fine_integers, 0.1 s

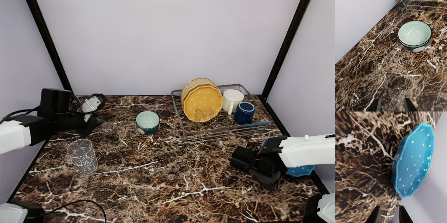R 186 -362 71, 45 -56 -69, 44 -53 72, 24. L 335 272 192, 72 -37 -58, -64 -69 -35, 31. Camera -179 20 667, 76 -1 -65, -1 -100 0
18594,-36226,7096,22236,7973,3337,2377,33451,27173,19168,24937,-12364,14306,3139

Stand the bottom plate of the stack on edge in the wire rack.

19128,-36183,6635,22313,8054,3476,2380,33455,27181,19158,24933,-12384,14283,3206
